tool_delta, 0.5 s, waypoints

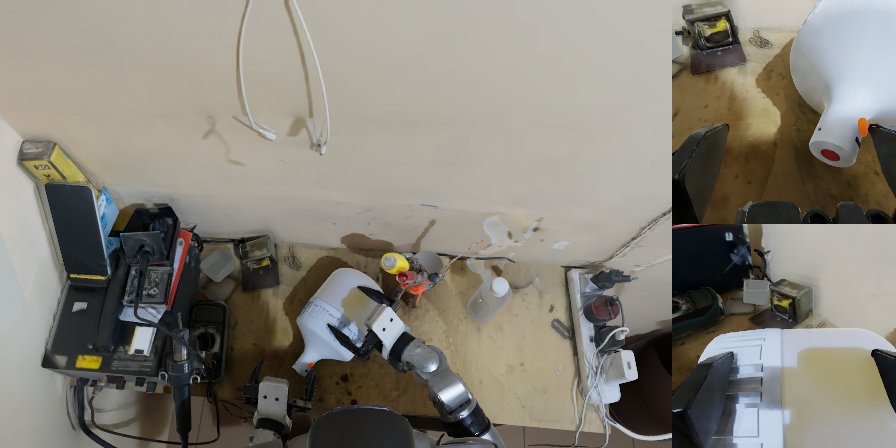R 22 984 252, -75 26 60, 62 -1 78, 81. L -86 1042 159, 19 39 90, 98 -1 -21, 81. Camera 1117, 0 92 39, 100 0 0

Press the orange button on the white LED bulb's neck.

R489501499500496502500 L500495503500500501500
